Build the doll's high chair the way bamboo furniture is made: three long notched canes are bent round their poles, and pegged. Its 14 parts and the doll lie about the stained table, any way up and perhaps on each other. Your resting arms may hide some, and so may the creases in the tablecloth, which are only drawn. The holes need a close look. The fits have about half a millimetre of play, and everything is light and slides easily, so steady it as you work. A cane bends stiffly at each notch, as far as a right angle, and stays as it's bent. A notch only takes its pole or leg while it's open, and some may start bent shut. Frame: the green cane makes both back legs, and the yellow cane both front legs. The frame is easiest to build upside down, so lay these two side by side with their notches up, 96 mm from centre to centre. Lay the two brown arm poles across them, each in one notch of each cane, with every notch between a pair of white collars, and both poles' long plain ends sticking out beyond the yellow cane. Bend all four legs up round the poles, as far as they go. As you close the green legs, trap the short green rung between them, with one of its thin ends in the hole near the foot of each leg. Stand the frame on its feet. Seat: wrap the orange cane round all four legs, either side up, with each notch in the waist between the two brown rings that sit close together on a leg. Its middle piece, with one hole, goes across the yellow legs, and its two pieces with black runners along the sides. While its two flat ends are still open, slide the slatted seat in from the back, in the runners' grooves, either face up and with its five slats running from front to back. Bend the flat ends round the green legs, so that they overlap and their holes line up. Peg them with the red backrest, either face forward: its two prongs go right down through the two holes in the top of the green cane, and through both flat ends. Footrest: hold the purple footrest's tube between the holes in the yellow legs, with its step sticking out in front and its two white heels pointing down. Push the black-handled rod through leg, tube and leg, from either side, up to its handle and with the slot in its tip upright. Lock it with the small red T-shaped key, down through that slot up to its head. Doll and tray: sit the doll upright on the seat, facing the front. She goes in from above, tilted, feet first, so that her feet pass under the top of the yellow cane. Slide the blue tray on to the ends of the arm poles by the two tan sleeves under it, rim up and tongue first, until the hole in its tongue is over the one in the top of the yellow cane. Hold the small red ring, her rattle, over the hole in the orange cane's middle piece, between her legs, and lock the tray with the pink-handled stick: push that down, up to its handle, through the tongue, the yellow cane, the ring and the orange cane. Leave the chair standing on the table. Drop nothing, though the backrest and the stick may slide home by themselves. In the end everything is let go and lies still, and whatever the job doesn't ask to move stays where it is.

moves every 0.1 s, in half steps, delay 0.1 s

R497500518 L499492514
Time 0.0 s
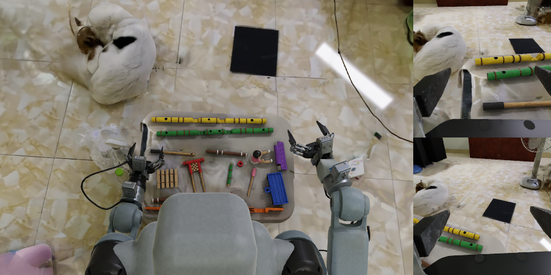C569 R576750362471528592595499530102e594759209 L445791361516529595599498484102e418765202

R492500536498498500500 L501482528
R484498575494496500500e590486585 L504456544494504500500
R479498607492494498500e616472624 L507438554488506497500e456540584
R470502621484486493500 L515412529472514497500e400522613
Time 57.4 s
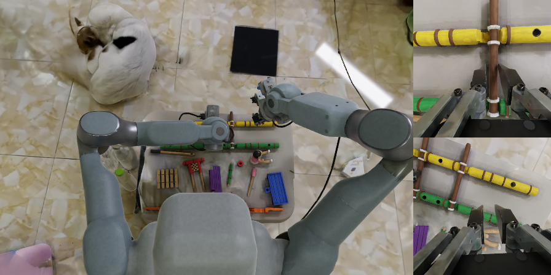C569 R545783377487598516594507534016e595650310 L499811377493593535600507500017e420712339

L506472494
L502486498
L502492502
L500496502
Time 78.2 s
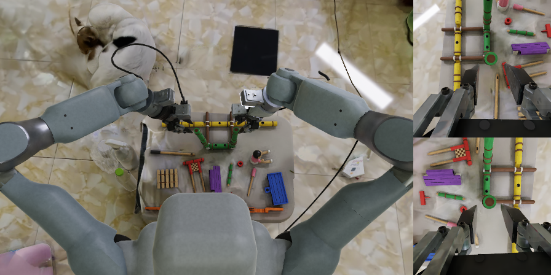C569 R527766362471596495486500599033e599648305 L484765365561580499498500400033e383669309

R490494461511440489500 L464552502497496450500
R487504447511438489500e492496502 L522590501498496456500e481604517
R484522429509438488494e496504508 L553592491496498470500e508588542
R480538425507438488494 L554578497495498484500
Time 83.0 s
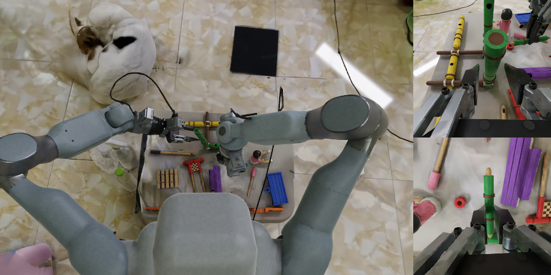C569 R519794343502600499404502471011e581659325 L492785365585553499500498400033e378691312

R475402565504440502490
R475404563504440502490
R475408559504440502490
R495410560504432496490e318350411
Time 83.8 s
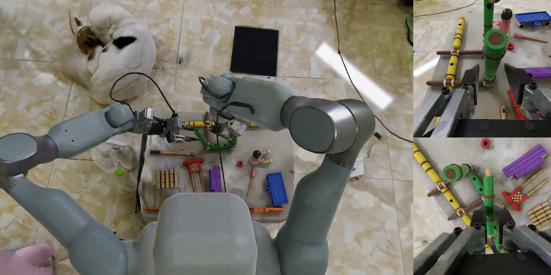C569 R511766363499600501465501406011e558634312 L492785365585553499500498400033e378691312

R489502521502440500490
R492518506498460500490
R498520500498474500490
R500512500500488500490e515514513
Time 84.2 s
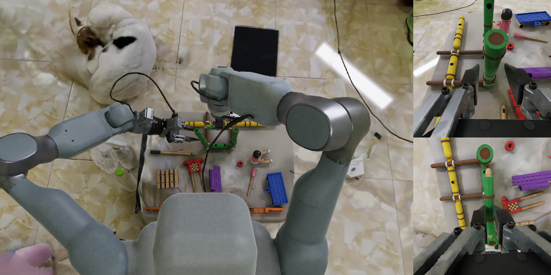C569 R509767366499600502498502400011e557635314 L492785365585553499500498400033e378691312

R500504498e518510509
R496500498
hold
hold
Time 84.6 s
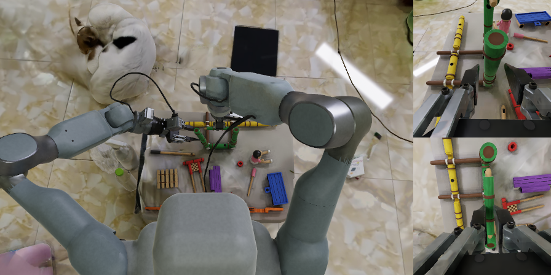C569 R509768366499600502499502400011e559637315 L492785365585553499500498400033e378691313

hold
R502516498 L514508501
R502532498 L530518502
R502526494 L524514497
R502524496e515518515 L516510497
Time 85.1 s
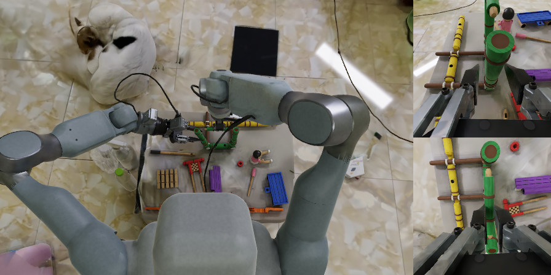C569 R510772366499600502499502400011e559639317 L495788365585553499500498400033e380692315

R502526498e517522517 L516508501
R500528496 L518508499
R498514496 L510504501
R500512498 L504502500500500498476
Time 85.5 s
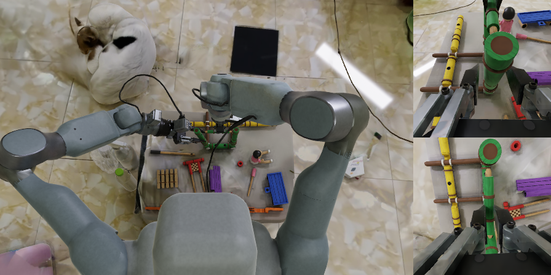C569 R510776366499600501499501400011e561642320 L498789366585553499500498400033e381693316

R500514500 L502500500500500498476
R500516496 L502500500500500500484
R500516498 L502500500500500500490
R500516498500500502490e510512508 L502500500500500500490
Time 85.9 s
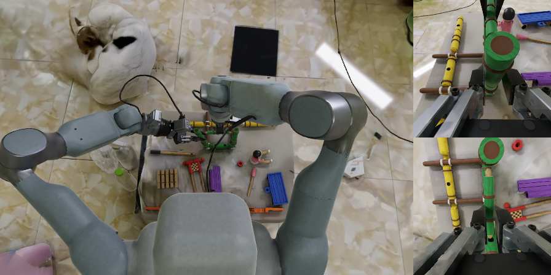C569 R510779366499600502499502400011e561643321 L498789366585552499500499400020e381693317

R502514498e512512507 L502500500500500500490
R502506496
hold
hold
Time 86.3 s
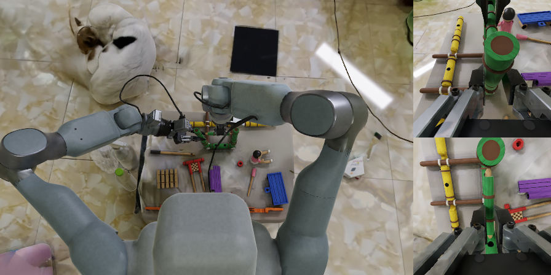C569 R510780366498600502499502400011e562645322 L498789366585552499500499400020e381693317

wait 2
R504500500500500500508
R508498500
R510498501
R510498501
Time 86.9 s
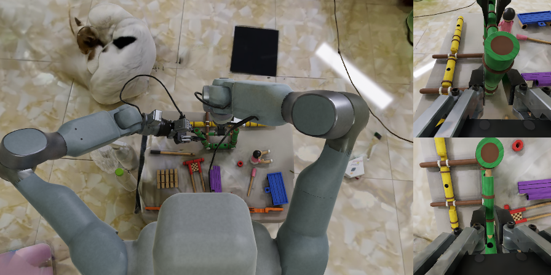C569 R511780366498600502499502400012e563645322 L498789366585552499500499400020e381693317

R508498500
R504498500
hold
hold
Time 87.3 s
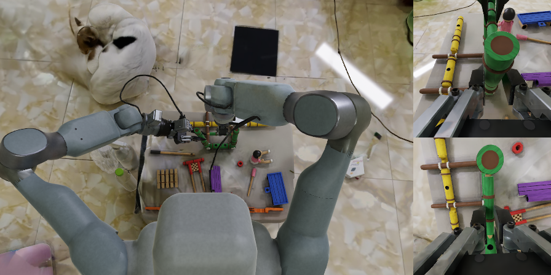C569 R512780366498600502499502400012e563645321 L498789366585552499500499400020e382693317

L504500500500500506490
L510500501499500510490
L512500499501502514490
L512500499501500514490
L512502499501500514490
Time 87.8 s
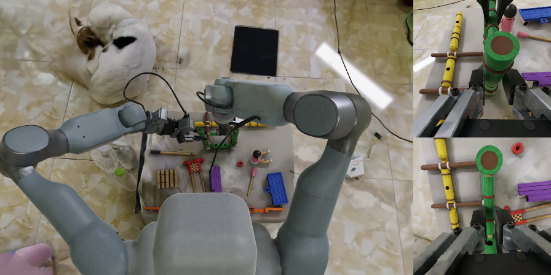C569 R512780366498600502499502400012e563644321 L500789366580560499500499400020e384690319

L510502499499500512490
L506500500500502508490
hold
hold
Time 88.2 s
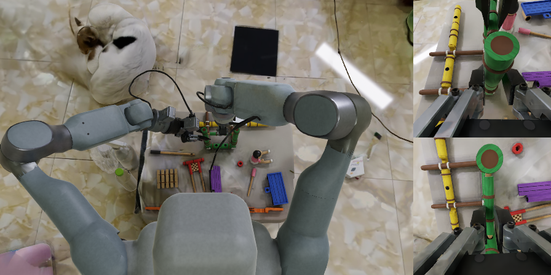C569 R512780366498600502499502400012e563644321 L502789366577564499500498400020e386688320

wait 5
R502500500 L502502500502500504490
R506500500 L506502500502500506490
R506500500 L508502498500500508490
L508502498500498508490
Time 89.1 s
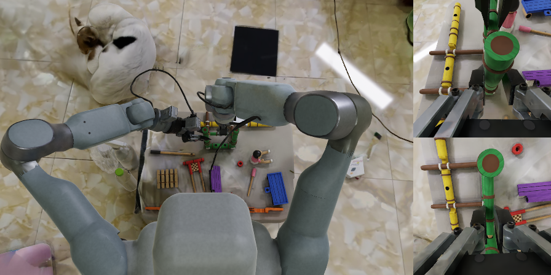C569 R513780366498600502499502400012e564644321 L503789366574567499500499400020e388686321

L510502499499500510490
L510502499499500510490
L506502500
hold
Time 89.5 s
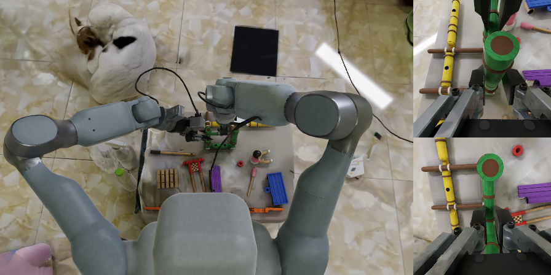C569 R513780366498600502499502400012e564644321 L504790366570571499500498400020e390684323

hold
hold
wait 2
R498500500500500498514
R498500500500500498506
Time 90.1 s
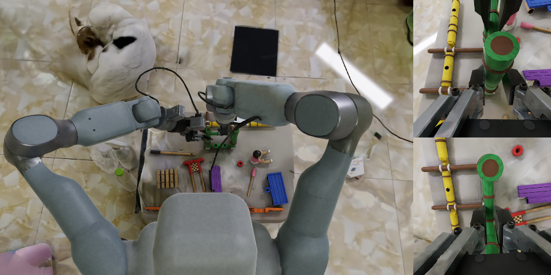C569 R513780366498600502499502400015e564644321 L504790366570571499500499400020e390684323

hold
R504500504
R504500504
R504502502
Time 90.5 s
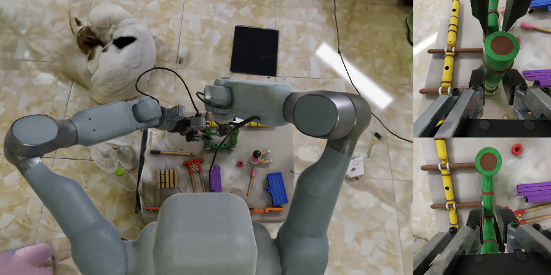C569 R512780366499600502499502400018e563644321 L504790366570571499500499400020e390684323

R504502502
R504494502
R504488502
R504470504
R504456502
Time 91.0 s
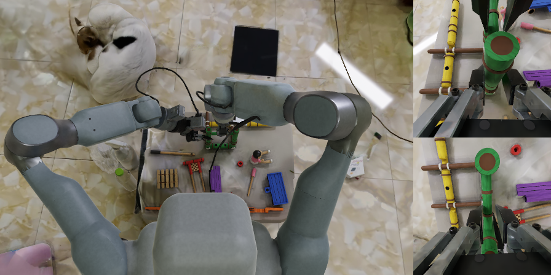C569 R512777365499600501499501400018e563642319 L504790366570571499500499400020e390684323

R504448506
R504448504
R504462506
R504476508
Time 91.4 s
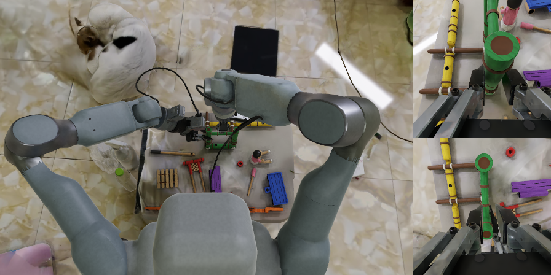C569 R512768365499600501499501400018e564638315 L504790366570571499500499400020e390684323

R506490504
R506496504
R504500502
R504500502
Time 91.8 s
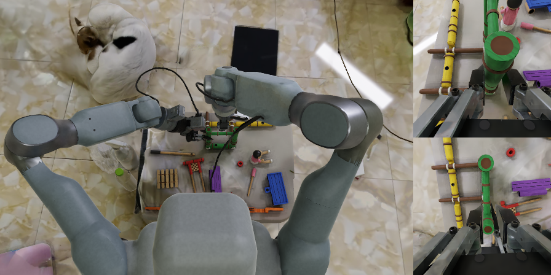C569 R513766366499600502499502400018e564637314 L504790366570571499500499400020e390684323

R504500502
R504500502
R504500502
R504500502
R504500502
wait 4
R501512510500500504500 L500500498500500500514
R501524520500500508500 L500500498500500500512
R505540550499500518504 L492492498500500500509
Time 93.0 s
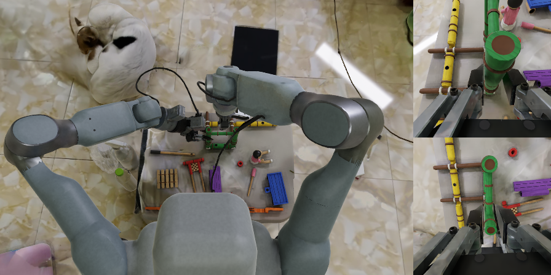C569 R513768368496600502499502400018e566640316 L504790366570571499500499400029e390684322

R508546579499500526500 L484484499
R516564589499504528511 L468466500
R512578585501504528509 L456452502
R511602557499502522508e546604550 L435484523506500500500
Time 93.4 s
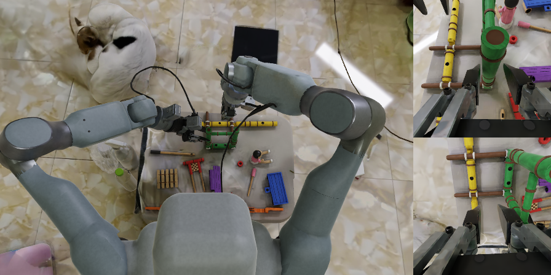C569 R514779385476597502499502400028e574653324 L498785365570571499501498400031e386683319

R508616534499502516500e536606546 L418520538508502502500
R496618510497502514500 L399554549508498504500e469536478
R496612502497500512500 L395564561510498504500e473546483
R498582500498500508500 L395568559510498504500
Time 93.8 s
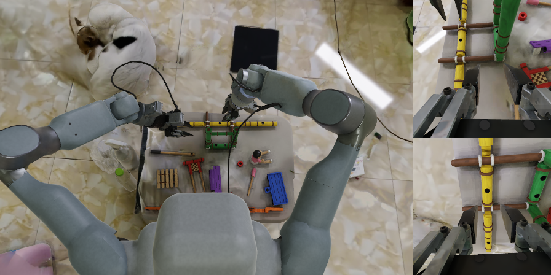C569 R515801390467594503499502400031e579670332 L480793374568573503499505400031e381686315

R502556498 L397564563512498505500
R498524502 L395566559510498506500
R496510498 L395568557508496506500
R496502498e508508500 L422550544506498504500e494538498
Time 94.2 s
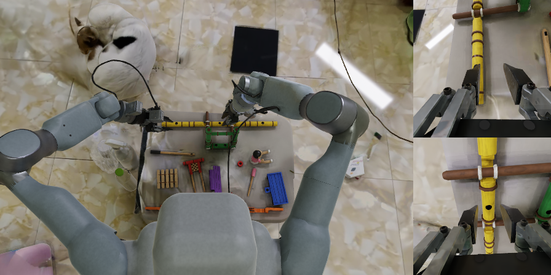C569 R516808390466594502498501400031e579676334 L460806386566575509500513401031e379693314

R496502498e510510499 L445534527504498504500e494532496
R494504496 L477508517
R494504496 L492498508
R496504496 L500496504
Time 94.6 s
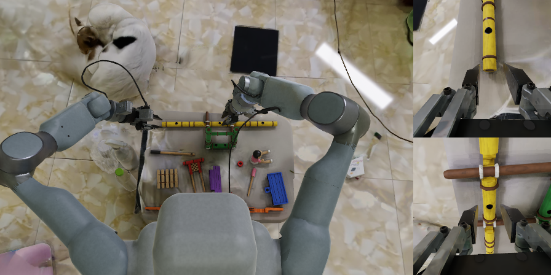C569 R516808390466594502498502400031e580677334 L453811389564576511501514401031e379697314

R496504496 L500496502
R496504496
R496504496
R496504496
R496504496
hold
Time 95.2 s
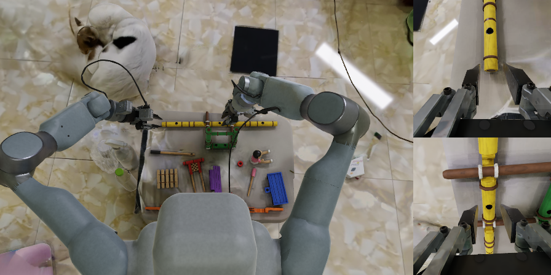C569 R516808390466594502498501400031e580678334 L453811389564576511500514401031e379697314

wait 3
R496510500 L508508502
R492520500 L516516503
R490522501 L518520501502502500500
R492516504 L512516501
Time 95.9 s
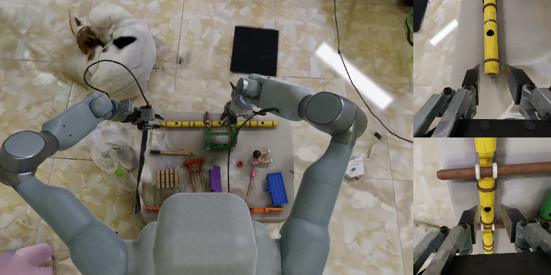C569 R514812389466594502498501400031e579679335 L456812390565576511500515401031e380698315

R496506504 L504510502
R496506502 L506510502
R496510504 L508512502
R494514502 L510514501
